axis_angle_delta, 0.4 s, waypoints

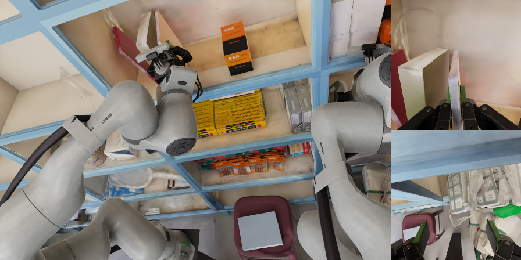R 346 -361 284, 48 1 -88, -3 -100 -3, 87. L 455 132 505, 97 25 3, 25 -97 8, 12. Camera -158 -197 1006, 51 34 -79, 10 -94 -33

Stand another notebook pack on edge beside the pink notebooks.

right gripper: 8.7
left position: 0.4 0.7 -0.5; rotation: 0.03 0.01 1.00 2.1; gripper: 0.0
